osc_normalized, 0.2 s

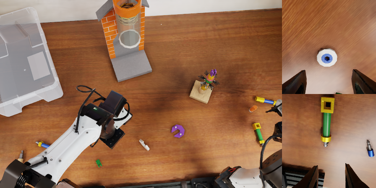R 144 -455 102, -7 7 -100, 16 -98 -8, 30. L 200 123 59, 1 -2 -100, -69 -72 1, 52. Camera 23 29 893, 37 -3 -93, -8 -100 0

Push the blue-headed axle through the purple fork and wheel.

[-0.038, -0.126, -0.021, 0.007, -0.061, 0.048, 0.41, -0.002, 0.000, -0.002, 0.000, 0.000, 0.000, -0.02]
